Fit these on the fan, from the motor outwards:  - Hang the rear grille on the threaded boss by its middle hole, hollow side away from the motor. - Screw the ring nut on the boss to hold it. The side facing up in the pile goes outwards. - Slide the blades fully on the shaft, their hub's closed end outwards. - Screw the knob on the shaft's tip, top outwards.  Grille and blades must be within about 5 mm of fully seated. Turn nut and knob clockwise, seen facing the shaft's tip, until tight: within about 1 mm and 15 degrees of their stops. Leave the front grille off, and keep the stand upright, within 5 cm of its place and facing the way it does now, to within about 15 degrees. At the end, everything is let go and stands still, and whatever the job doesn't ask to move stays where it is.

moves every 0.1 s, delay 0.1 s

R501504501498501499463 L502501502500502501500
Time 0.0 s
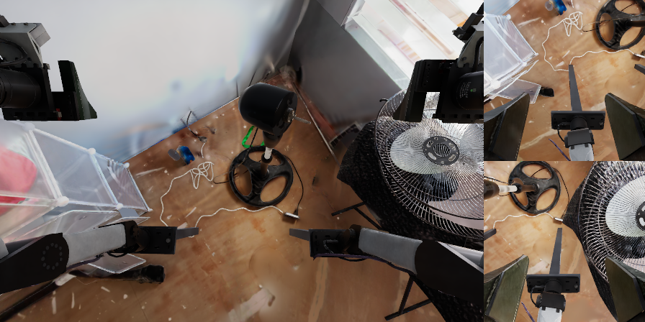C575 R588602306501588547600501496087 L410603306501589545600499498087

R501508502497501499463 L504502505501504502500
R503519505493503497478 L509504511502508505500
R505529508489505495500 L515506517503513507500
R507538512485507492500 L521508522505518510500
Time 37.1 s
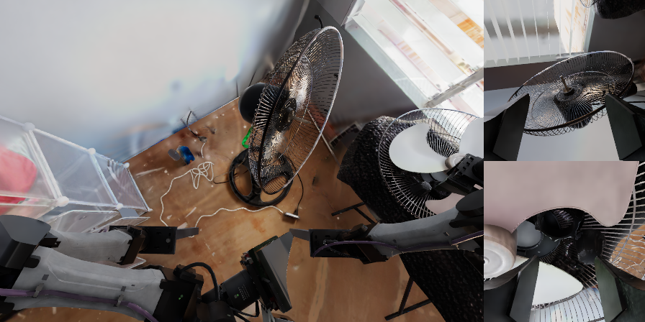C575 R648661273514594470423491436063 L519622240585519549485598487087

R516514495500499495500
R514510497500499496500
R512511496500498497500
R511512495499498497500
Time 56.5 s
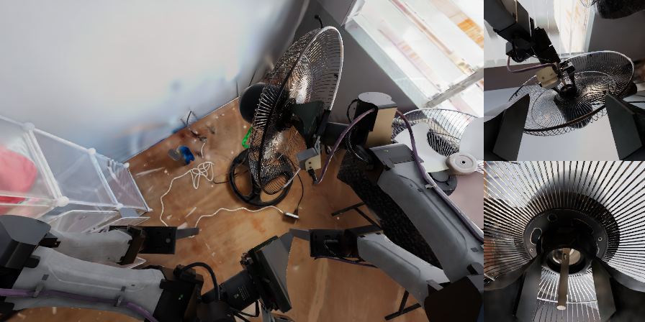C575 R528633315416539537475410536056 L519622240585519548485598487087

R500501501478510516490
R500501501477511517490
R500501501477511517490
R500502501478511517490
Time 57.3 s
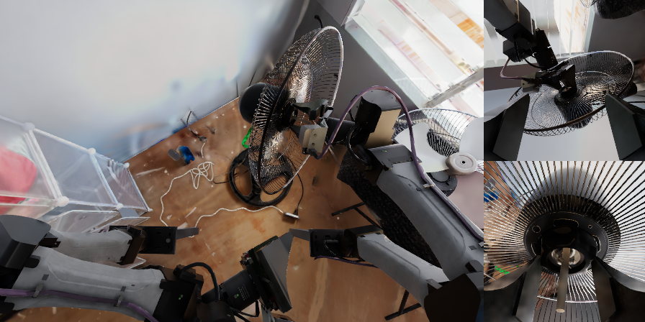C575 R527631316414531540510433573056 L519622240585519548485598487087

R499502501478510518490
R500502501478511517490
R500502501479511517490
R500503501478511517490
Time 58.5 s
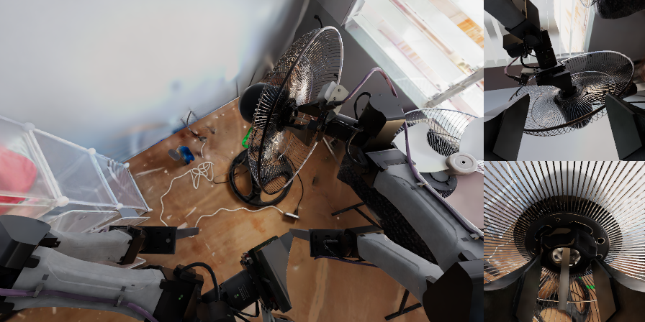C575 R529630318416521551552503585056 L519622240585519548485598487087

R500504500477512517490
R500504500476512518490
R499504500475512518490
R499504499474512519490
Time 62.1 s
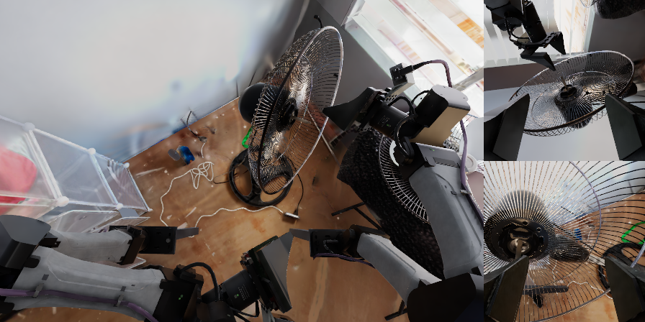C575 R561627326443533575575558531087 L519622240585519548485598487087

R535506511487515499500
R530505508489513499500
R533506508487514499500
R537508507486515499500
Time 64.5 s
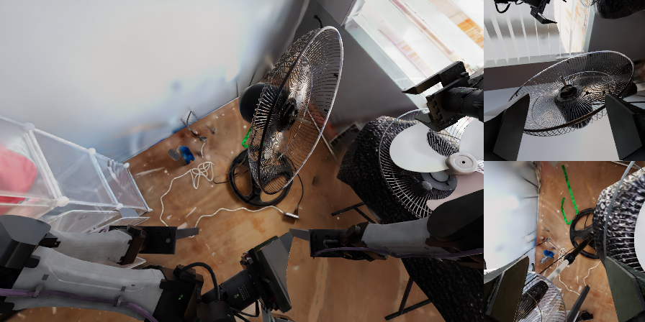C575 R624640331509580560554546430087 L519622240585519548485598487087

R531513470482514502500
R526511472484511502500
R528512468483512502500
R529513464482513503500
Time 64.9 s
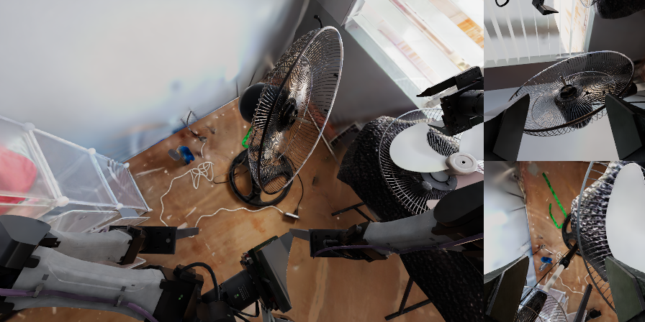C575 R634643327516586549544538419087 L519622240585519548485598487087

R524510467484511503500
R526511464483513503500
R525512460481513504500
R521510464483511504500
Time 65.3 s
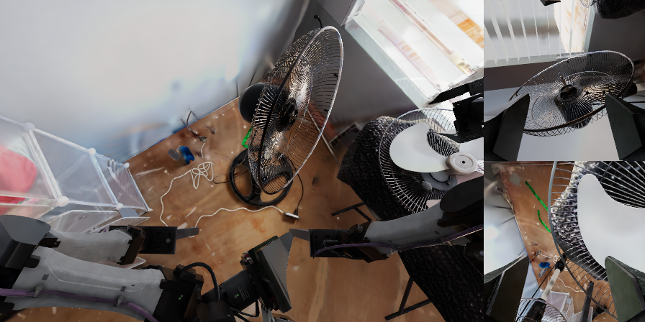C575 R644645321522590537531529409087 L519622240585519548485598487087

R521511459482512504500
R520511454480513505500
R517509458482511505500
R518509455481511505500
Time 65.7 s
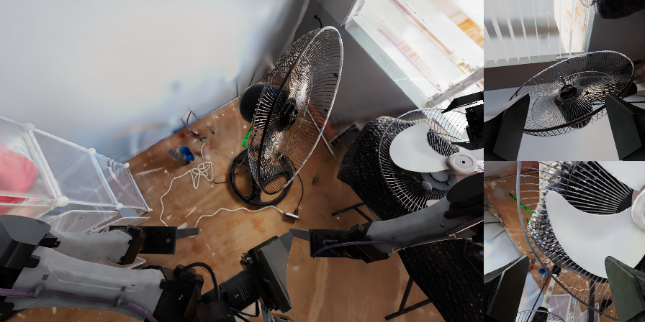C575 R653647313527594523517519403087 L519622240585519548485598487087

R514509454481511505500
R512508455481510506500
R505506462484507506500
R502505464486505506500
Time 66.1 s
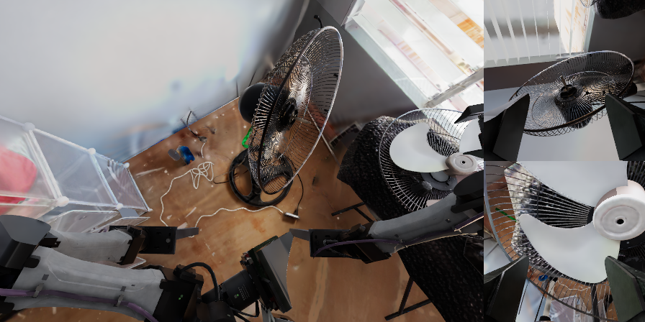C575 R660649305528595510505509401087 L519622240585519548485598487087

R499505466486504506500
R501504467487504506500
R501504469488504506500
R499504470488503506500
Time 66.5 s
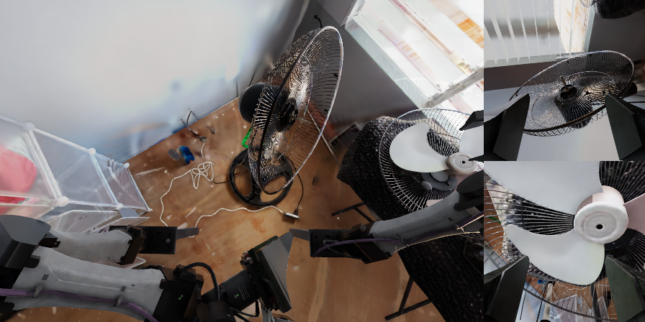C575 R663650301529596503500503400087 L519622240585519548485598487087

R496504472489502507500
R496503474489502507500
R496503474489502507500
R497503473489502506500
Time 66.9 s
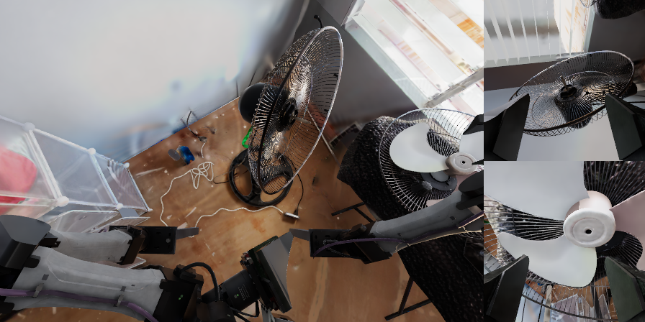C575 R665650298528596499496500400087 L519622240585519548485598487087

R494503474490501506500
R493503477491500507500
R492502479492500507500
R491502480492500507500
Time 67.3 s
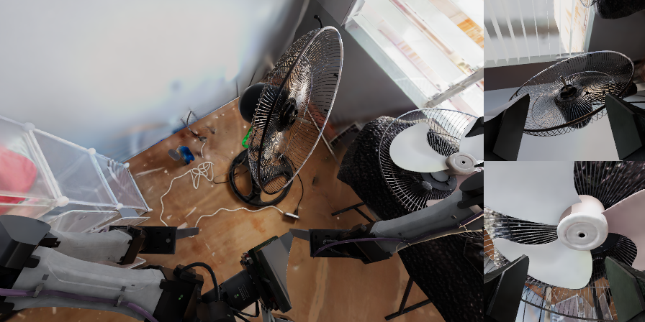C575 R666650297528596496495498400087 L519622240585519548485598487087

R491502481492499507500
R491502481492499507500
R491502483493499506500
R491502486494498505500
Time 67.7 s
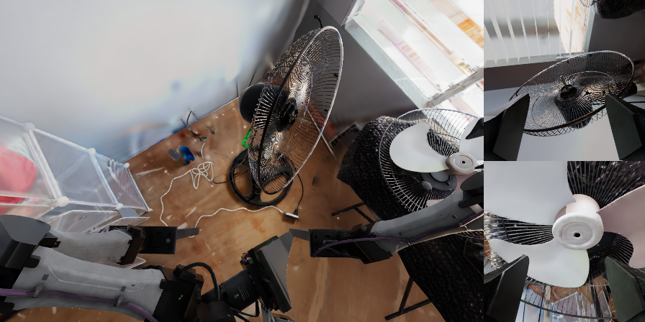C575 R666651294526596493493495400087 L519622240585519548485598487087

R492501491496498504500
R494501495498498503500
R497500497
hold
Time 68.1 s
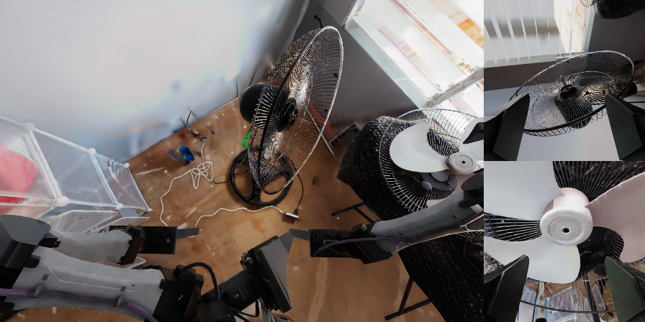C575 R664651292523597490495491401087 L519622240585519548485598487087

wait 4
R502507502
R504513502500500500500
R507522501
R509529501499500501500
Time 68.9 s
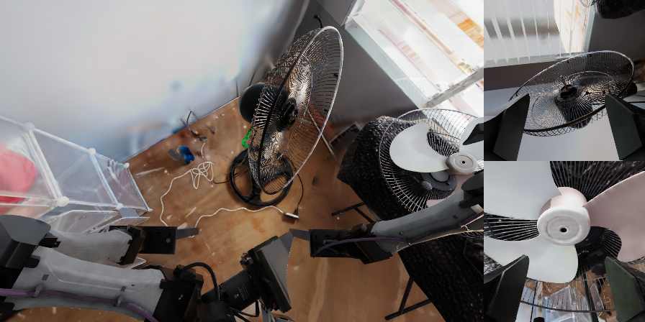C575 R664652291522597489495490401087 L519622240585519548485598487087

R510531502
R511527503
R509522503
R509517503502500497500
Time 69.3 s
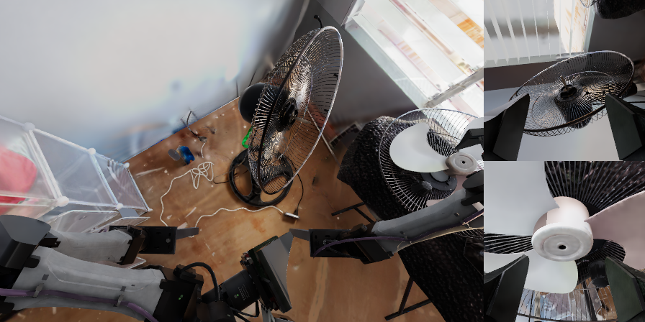C575 R665660290519597487495488401087 L519622240585519548485598487087

R509516504502500497500
R508513504502500497500
R507513504
R507513503
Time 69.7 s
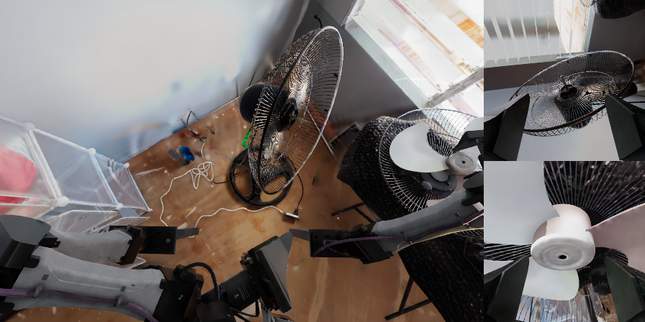C575 R666662290520597488495488401087 L519622240585519548485598487087

R506513503
R506513502
R505512502
R505511502
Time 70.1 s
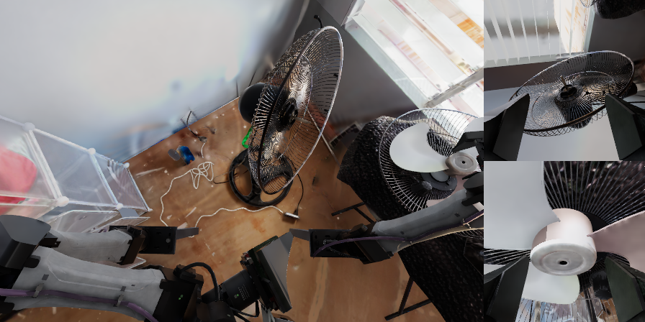C575 R666664290520597488495488401087 L519622240585519548485598487087

R505510503
R504509503
R504509503501500499460
R503509502501500499460
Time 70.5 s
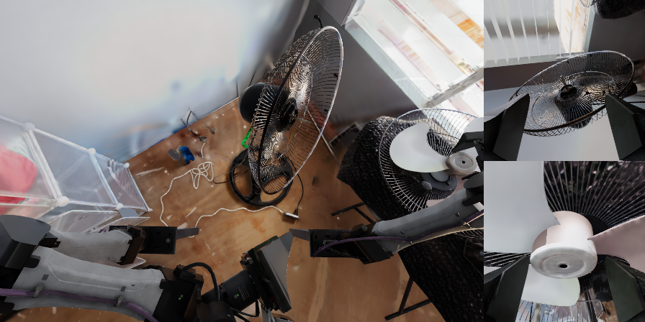C575 R667664290521597488495489401071 L519622240585519548485598487087

R503508502501500499460
R503507502500500499460
R503506502500500499460
R503505502500500499460
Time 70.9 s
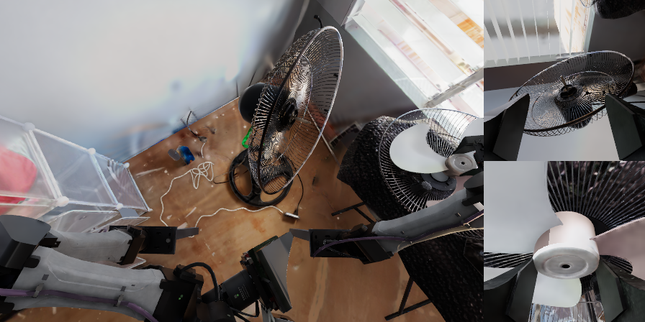C575 R667665290521597488495489401064 L519622240585519548485598487087

R502505502
R502504502
R502504502
R502503502
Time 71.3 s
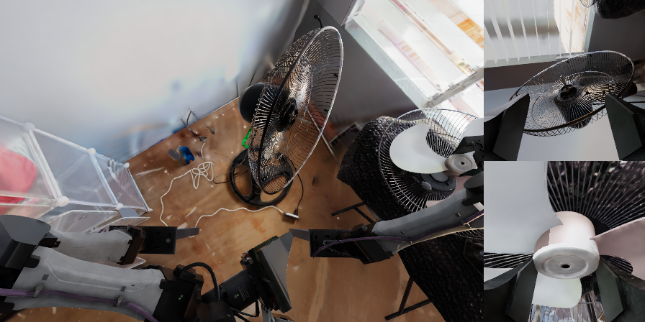C575 R667665290521597488495488401064 L519622240585519548485598487087

R502503502
R502503502
R502503502
R502502502
R502502502
R502502502
R502502502
R502502502
R502502502
R502502502
R500499502
R498495502
R494484501
R489473500
R485456498
R479438497
R471425499503498501490
R473431497504498501490
R465424496506497502490
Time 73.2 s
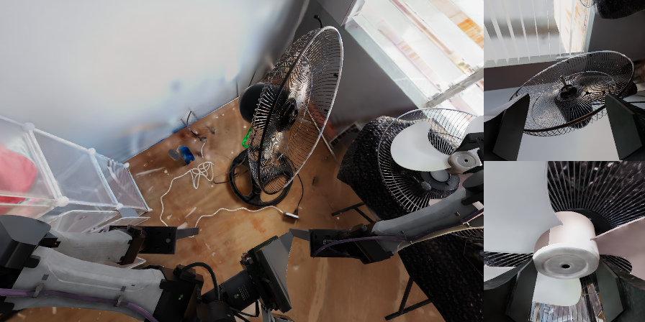C575 R665659291521597488497488401064 L519622240585519548485598487087

R468433495505498502490
R457429500509494504490
R461439500509494504490
R450435502512490506490
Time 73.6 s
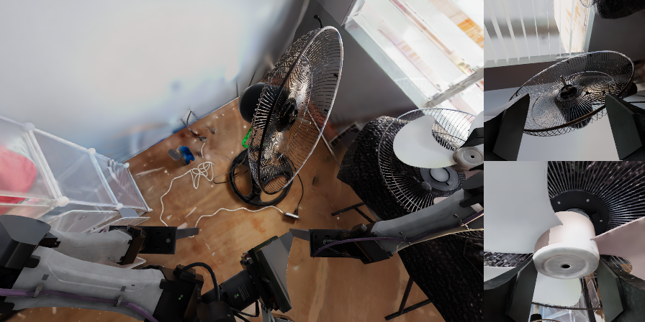C575 R661651293518598492499492400064 L519622240585519548485598487087

R458443499510492505490
R451443501512490506490
R445443502513488507490
R450450500511490506490
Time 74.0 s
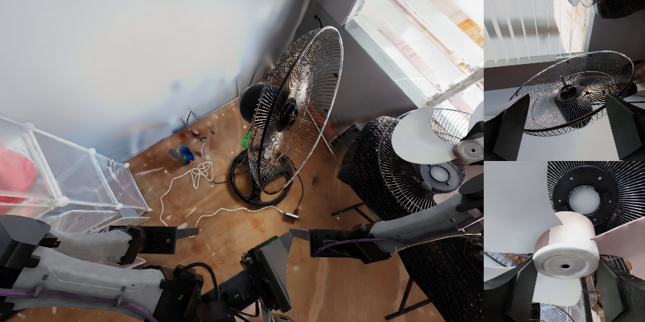C575 R655644295516599501506500400064 L519622240585519548485598487087

R449451499511489507490
R445452500512489507490
R438450501514487508490
R445453499512489507490
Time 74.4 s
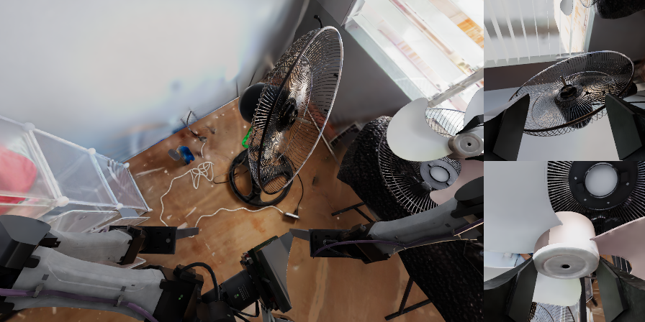C575 R646639298511599510515509402064 L519622240585519548485598487087

R446452499513489506490
R444453499514489507490
R436453500515487508490
R434450502517487508490
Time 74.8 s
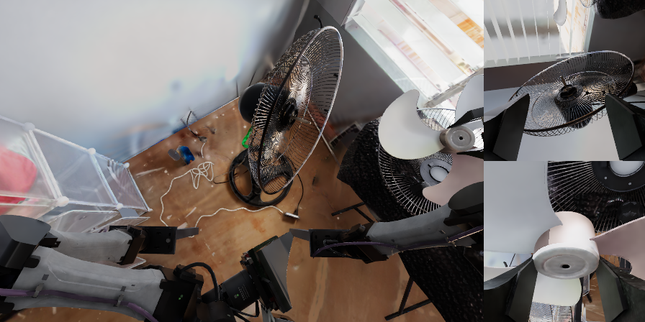C575 R636634302505598520524518405064 L519622240585519548485598487087

R432449501518486508490
R431450500519486508490
R433453499518486509490
R433455499519486509490
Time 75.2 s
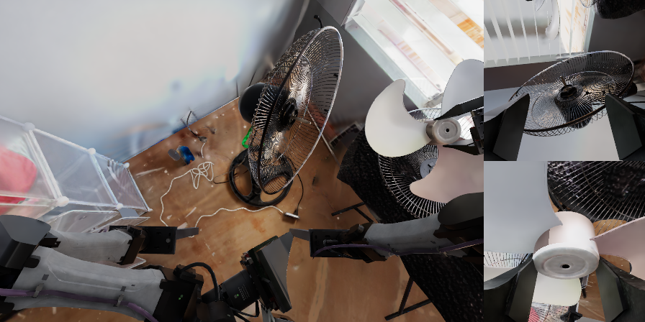C575 R622628305497595532533531411064 L519622240585519548485598487087

R433455499519485509490
R436457497519486509490
R437456499521485508490
R437457498522485509490
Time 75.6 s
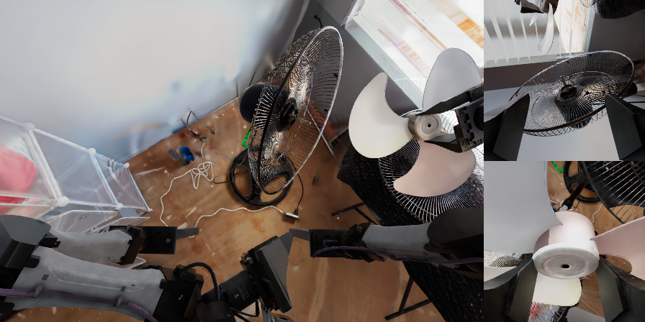C575 R608624307486590540540543419064 L519622240585519548485598487087

R442459498521486508490
R441460498523485509490
R439461497524484509490
R446463496522485508490
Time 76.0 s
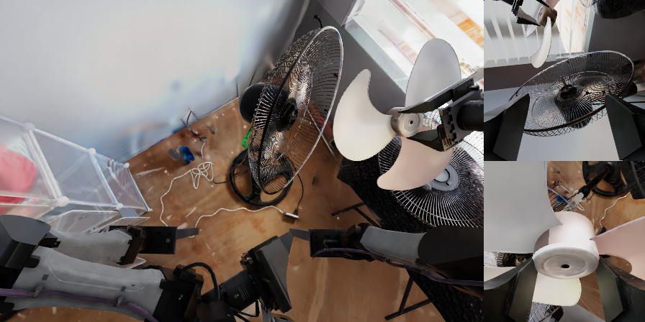C575 R595621308475584548546554430064 L519622240585519548485598487087

R445462495523484509490
R443463495524482511490
R452465494521485510490
R450466493522483510490
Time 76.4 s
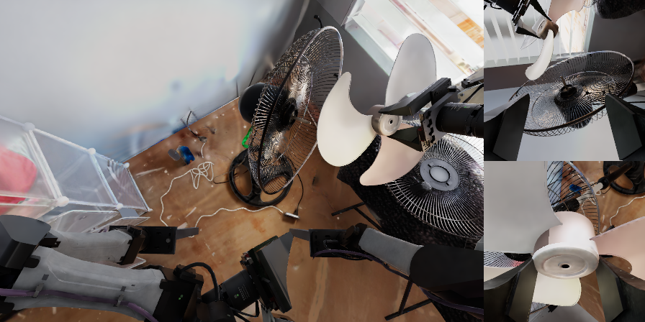C575 R582621309462576553550565443064 L519622240585519548485598487087

R450468493525482511490
R444474490526478512490
R443475488528476513490
R450476490528477513490
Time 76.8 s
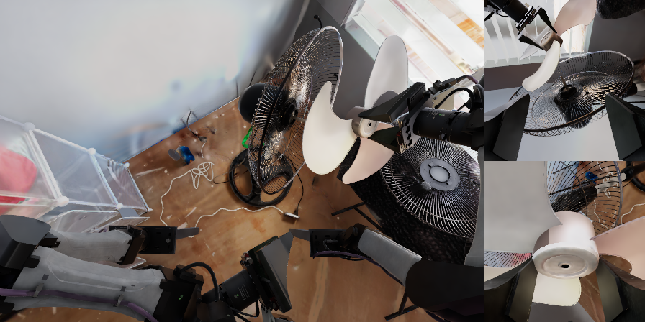C575 R570624309448566555551575459064 L519622240585519548485598487087

R457477490528478512490
R464475491526481511490
R469473491525483509490
R473471490523485508490
